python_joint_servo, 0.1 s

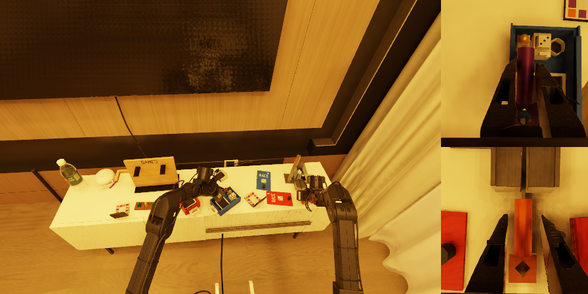R joints -12 118 -77 -17 7 1, 524 -415 17, 62 -7 -78, -10 -99 1, 27. L joints -30 129 -120 16 -9 29, 524 6 81, 41 -59 -70, -81 -58 2, 16. Camera -51 62 965, 70 -5 -71, -6 -100 1
right.servo_j([-0.210, 2.063, -1.341, -0.303, 0.122, 0.017])
right.gripper.move(0.027)
left.servo_j([-0.529, 2.258, -2.086, 0.276, -0.153, 0.507])
left.gripper.move(0.016)

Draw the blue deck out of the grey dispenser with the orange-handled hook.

right.servo_j([-0.210, 2.065, -1.341, -0.304, 0.124, 0.019])
right.gripper.move(0.000)
left.servo_j([-0.527, 2.268, -2.073, 0.257, -0.156, 0.511])
left.gripper.move(0.000)
